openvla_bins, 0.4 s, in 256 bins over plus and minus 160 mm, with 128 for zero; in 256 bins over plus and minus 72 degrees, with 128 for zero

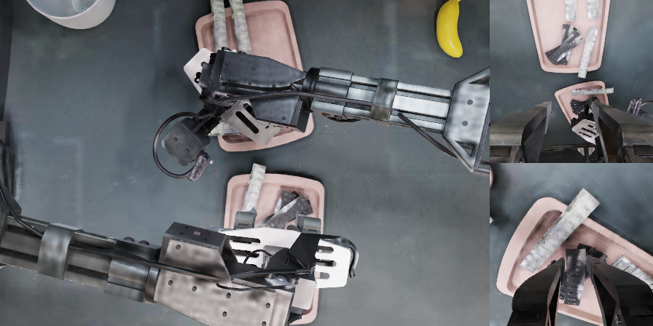R -5 -90 834, 4 4 100, -70 -71 6, 21. L 38 69 669, 5 -22 97, -99 -10 3, 46. Camera 854, -3 -5 -100

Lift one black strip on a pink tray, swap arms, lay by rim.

130 130 101 128 129 140 58 128 128 128 128 128 128 187
